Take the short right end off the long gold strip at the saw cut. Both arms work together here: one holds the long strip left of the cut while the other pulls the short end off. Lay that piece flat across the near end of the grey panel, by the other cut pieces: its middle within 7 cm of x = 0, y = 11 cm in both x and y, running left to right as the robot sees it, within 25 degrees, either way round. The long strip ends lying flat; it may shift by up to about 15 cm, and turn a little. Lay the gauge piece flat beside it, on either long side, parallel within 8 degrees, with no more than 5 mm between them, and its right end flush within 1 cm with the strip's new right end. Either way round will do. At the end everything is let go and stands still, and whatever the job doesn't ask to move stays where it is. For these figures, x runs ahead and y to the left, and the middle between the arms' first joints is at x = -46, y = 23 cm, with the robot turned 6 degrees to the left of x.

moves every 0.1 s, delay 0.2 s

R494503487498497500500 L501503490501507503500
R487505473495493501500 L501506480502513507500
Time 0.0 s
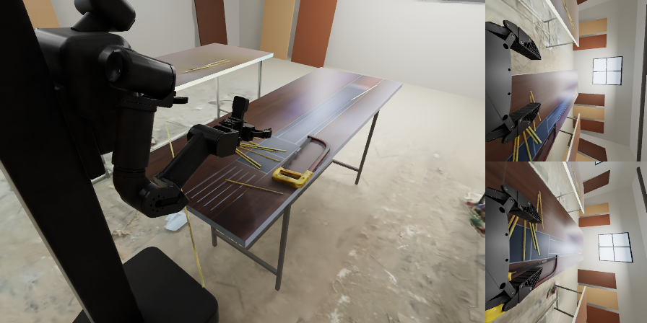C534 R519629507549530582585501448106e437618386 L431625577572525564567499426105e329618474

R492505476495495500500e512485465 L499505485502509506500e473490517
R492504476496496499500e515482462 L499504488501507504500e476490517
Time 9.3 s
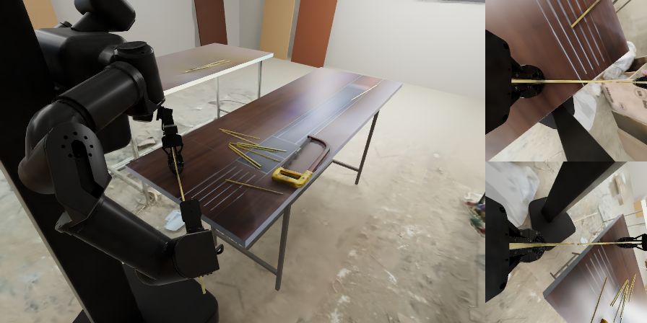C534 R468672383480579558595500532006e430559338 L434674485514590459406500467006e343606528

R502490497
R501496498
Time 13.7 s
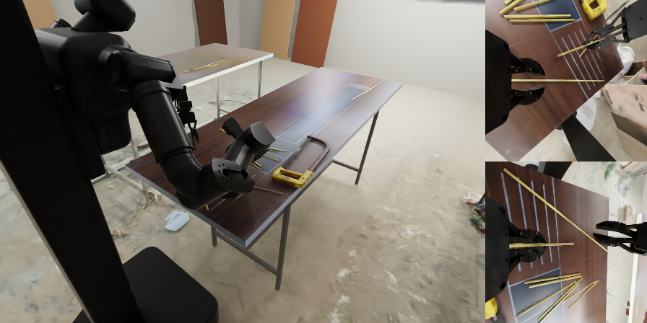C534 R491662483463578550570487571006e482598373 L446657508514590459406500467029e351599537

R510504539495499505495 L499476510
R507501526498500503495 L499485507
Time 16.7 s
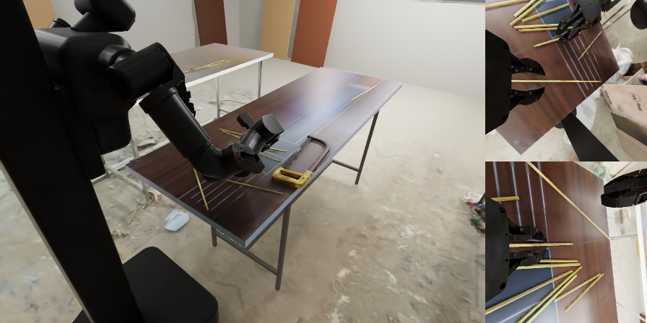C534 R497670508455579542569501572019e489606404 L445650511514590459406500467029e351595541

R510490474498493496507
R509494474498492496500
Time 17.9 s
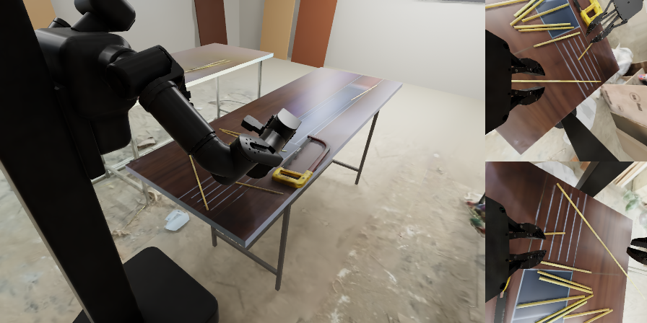C534 R508665476458588520541499591027e498593388 L445650511514590459406500467029e351595541

R504507488499498499500
R503506489
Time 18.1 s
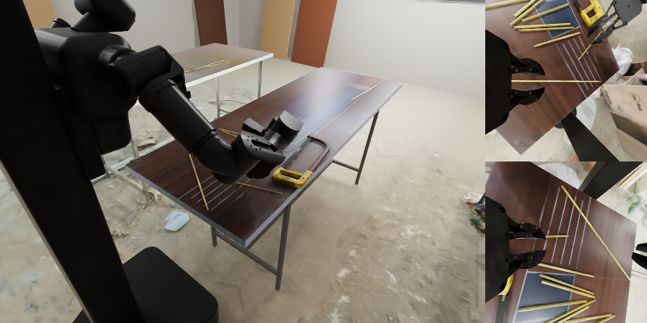C534 R509667473458589518539500592027e498592387 L445650511514590459406500467029e351595541

R503506491499499499500
R503505492499498499500
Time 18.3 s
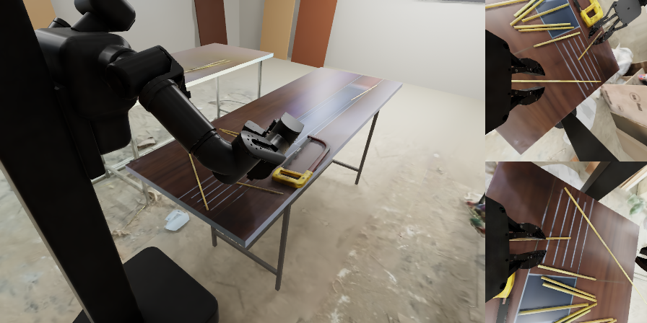C534 R510668472458589518538500593027e498591387 L445650511514590459406500467029e351595541

R502505492
R503504493
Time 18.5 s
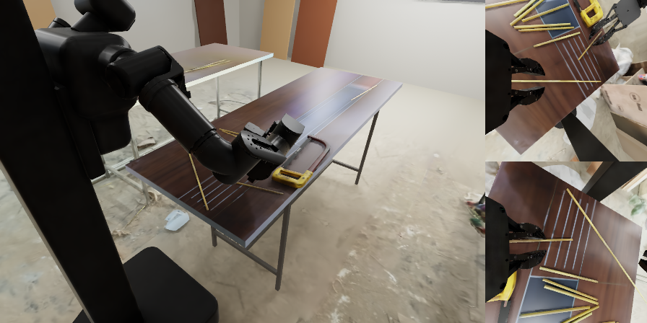C534 R510669470459590516536500593027e498591386 L445650511514590459406500467029e351595541

R502504493499499500500
R502502495
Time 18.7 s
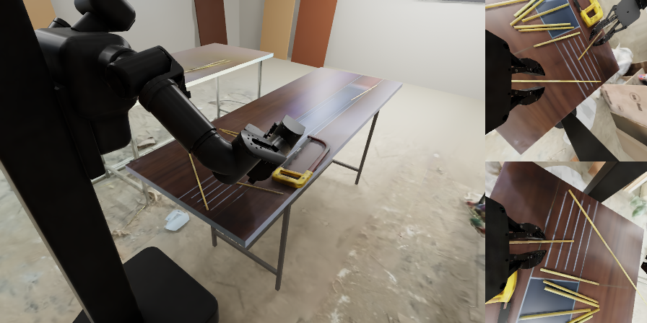C534 R511670469459590516536500593027e498591386 L445650511514590459406500467029e351595541

R501501498
hold
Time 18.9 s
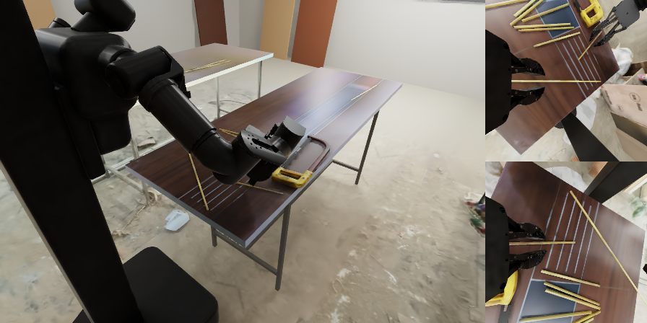C534 R511670468459590515535500594027e498591386 L445650511514590459406500467029e351595541

hold
hold
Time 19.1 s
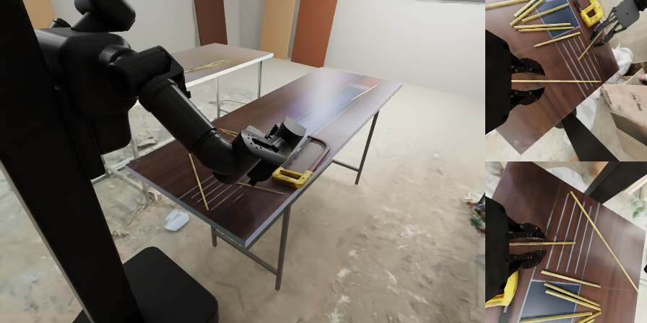C534 R511670468459590515535500594027e498591386 L445650511514590459406500467029e351595541

R500503499
R500506498
R499508498
R499508498
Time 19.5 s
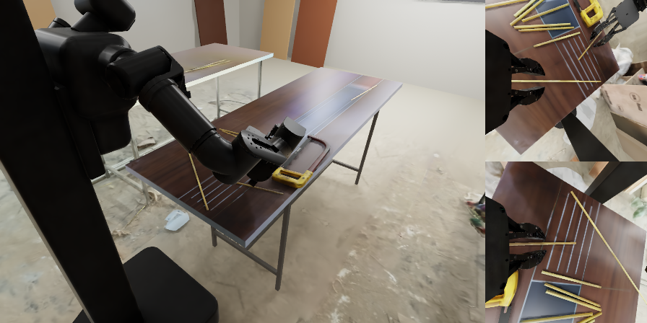C534 R511671468459590515535500594027e498591386 L445650511514590459406500467029e351595541

R498508498
R498507498
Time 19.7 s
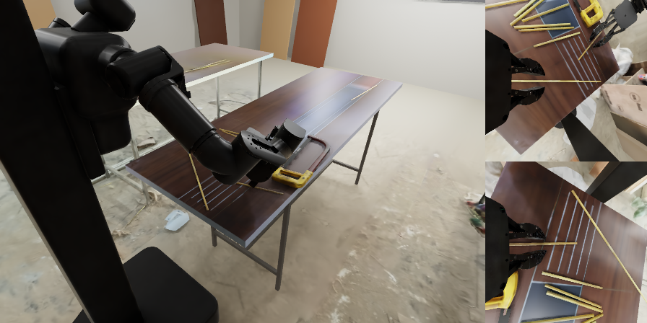C534 R511672467459590515535500594027e498591386 L445650511514590459406500467029e351595541

R498504499500501500473
R499502499500501500473
